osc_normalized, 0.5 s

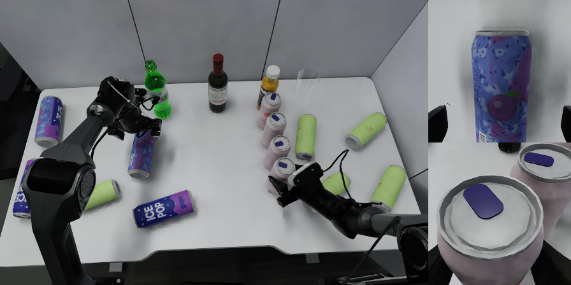R 294 -177 103, 70 51 -49, 59 -81 -1, 57. L 425 225 98, 2 0 -100, -7 -100 0, 96. Camera -3 11 870, 46 -1 -89, -2 -100 0

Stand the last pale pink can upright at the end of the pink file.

[-0.006, -0.003, -0.071, 0.000, 0.000, 0.000, 0.15, 0.000, 0.000, 0.000, 0.000, 0.000, 0.000, -0.94]
